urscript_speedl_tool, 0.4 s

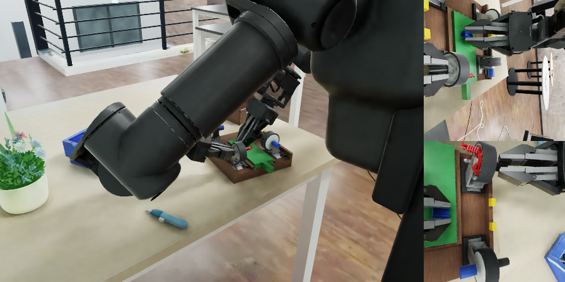R 97 485 919, -52 82 -24, -44 -1 90, 16. L 38 465 808, 81 43 41, 44 1 -90, 13. Camera 551, 0 47 88, 100 0 0

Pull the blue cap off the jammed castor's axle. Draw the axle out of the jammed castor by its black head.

speedl(in_tool([0.000, 0.001, 0.000, 0.00, 0.00, 0.00]), a=5) # right
rq_move(187) # right
speedl(in_tool([0.000, 0.000, 0.000, 0.00, 0.00, 0.00]), a=5) # left
rq_move(255) # left
